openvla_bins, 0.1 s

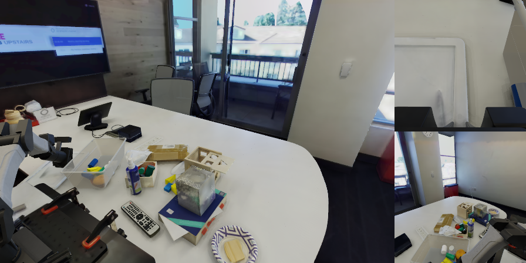R -692 196 1039, 1 27 96, 100 -2 -1, 16. Camera 654, 0 -90 -44

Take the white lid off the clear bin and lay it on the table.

129 128 128 128 128 128 123
